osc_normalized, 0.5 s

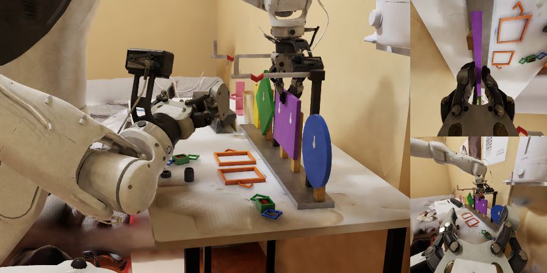R 290 -294 276, 54 76 37, 81 -58 1, 100. L 532 35 180, 4 -3 -100, -100 -2 -4, 11. Camera 215 -1115 445, 10 95 -29, 99 -10 0

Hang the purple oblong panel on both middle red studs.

[0.000, 0.000, 0.000, 0.000, 0.000, 0.000, -0.66, 0.000, -0.001, -0.041, 0.000, 0.000, 0.000, 1.00]
